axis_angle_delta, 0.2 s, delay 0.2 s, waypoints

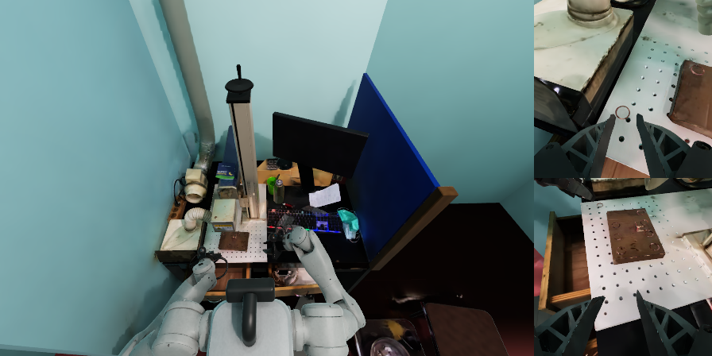R 390 -22 85, 19 68 -71, 97 -26 1, 40. L 381 282 39, 66 25 -71, 36 -93 0, 28. Camera -84 -59 1163, 66 2 -76, 0 -100 -2

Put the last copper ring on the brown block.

right position: 0.0 0.0 0.0; rotation: 0.83 0.55 0.03 0.3; gripper: 4.0
left position: 1.4 0.4 -1.3; rotation: -0.10 -0.04 0.99 4.0; gripper: 2.8
